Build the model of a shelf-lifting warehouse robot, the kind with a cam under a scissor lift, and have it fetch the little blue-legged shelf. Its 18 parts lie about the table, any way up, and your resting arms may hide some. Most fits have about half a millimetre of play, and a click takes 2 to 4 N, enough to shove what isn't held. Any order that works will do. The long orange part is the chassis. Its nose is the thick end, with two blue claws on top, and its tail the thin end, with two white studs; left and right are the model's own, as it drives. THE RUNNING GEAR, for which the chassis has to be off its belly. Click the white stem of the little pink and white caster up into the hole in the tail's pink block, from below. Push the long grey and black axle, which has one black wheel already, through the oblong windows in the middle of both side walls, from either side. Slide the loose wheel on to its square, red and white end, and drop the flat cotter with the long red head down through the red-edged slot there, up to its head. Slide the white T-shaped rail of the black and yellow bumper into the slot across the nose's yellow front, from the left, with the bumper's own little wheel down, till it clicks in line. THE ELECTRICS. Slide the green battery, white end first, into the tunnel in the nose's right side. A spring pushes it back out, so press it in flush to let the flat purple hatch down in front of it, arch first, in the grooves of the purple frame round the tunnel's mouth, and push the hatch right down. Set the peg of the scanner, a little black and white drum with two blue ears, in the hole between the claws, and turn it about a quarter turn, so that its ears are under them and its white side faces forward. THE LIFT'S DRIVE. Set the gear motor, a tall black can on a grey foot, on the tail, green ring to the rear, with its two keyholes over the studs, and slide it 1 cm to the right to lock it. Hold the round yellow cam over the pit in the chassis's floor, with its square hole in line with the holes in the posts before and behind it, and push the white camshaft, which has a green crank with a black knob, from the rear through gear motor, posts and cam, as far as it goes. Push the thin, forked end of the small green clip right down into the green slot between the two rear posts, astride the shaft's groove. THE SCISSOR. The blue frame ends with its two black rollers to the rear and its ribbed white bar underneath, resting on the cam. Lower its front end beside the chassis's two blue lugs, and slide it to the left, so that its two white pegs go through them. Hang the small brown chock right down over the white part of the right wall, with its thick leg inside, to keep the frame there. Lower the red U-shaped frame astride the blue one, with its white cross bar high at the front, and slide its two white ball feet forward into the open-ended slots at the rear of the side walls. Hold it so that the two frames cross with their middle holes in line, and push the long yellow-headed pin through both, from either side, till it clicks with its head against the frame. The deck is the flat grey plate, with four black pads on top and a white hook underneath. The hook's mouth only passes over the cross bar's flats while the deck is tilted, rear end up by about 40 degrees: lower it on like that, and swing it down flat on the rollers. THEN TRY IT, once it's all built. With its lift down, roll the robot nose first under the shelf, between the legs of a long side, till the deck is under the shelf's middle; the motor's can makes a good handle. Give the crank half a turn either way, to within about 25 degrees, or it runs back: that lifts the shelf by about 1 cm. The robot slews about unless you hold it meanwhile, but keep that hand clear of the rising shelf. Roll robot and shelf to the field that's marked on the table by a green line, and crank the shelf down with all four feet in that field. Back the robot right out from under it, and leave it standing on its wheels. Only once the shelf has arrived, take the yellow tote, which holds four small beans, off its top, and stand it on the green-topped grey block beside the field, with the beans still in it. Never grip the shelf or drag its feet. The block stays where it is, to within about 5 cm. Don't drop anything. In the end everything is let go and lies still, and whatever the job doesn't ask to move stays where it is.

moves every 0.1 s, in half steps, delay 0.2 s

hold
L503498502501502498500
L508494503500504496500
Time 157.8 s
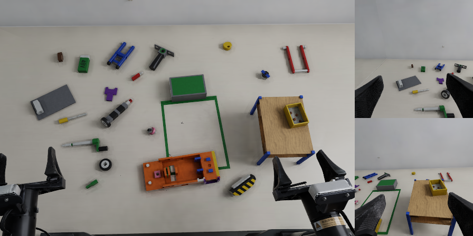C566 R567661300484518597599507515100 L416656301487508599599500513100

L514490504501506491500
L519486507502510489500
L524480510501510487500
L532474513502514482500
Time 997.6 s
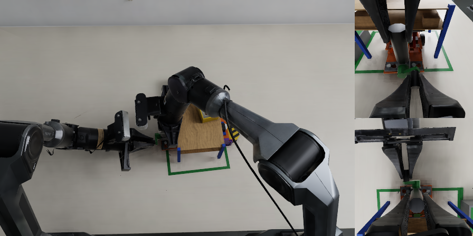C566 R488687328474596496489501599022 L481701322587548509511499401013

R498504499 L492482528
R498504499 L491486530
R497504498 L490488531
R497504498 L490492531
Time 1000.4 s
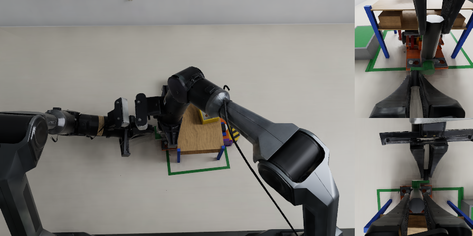C566 R488687328474596496489501599022 L479704333588547510511500401013

R499504502 L496504500
R499504502
R499504502
R499504502
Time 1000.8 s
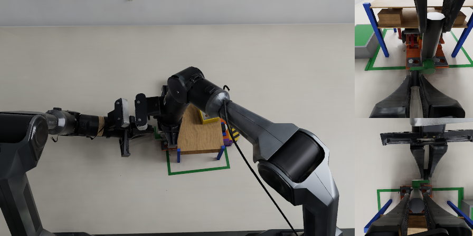C566 R488687328474596496489501599022 L479704333588547510511500401013

R499504502
R500504504
R499504502
hold
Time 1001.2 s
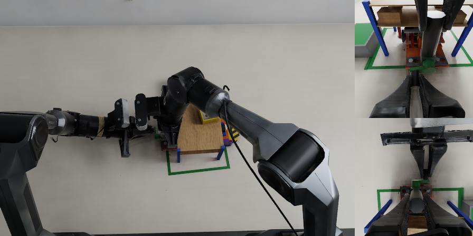C566 R488687328474596496489501599022 L479705332587548510511500401013

hold
R499504502
R501504503
R501504503
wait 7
R499504502
hold
hold
hold
L500500500500500500517
L500502500500500500517
R501504503 L496498500500500500513
R501504503 L490494501
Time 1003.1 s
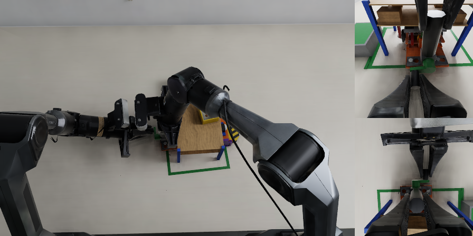C566 R488687328474596496489501599022 L479705332587548510511500401022

R499504502 L480490497
L476486497
L477482495
R501504503 L486486496
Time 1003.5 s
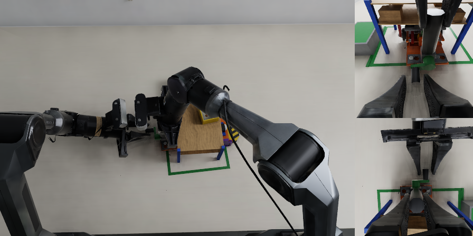C566 R488687328474596496489501599022 L477705332587549510511500401028

R501504503 L489486495
R501504503 L491486495
L489484495
L487482494
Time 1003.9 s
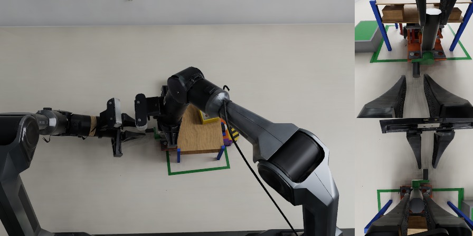C566 R488687328474596496489501599022 L474703332586549510511501401028

L487482494
L494486494
L499490494
L502490497
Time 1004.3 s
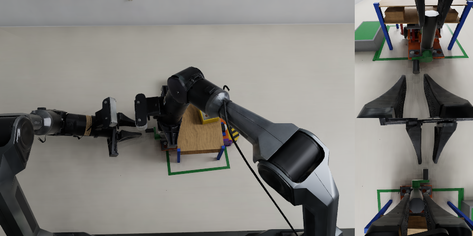C566 R488687328474596496489501599022 L471702332586549510511501401028

L502492497
L504492498
L504492498
L504492498
L501494498
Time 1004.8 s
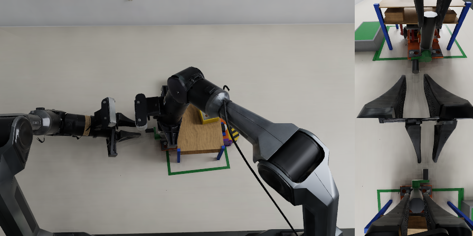C566 R488687328474596496489501599022 L471702332587549510511501401028

hold
hold
hold
hold
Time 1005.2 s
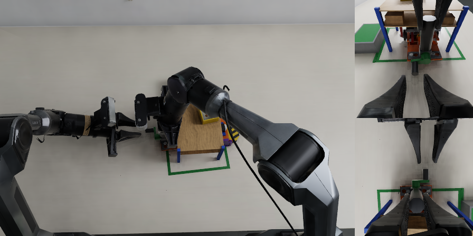C566 R488687328474596496489501599022 L471701332587548510511500401028

R500502500500500500516
R500500500500500500516
R502494501500500500514
R501474506
R505438510506500506500
R509412512507500507500
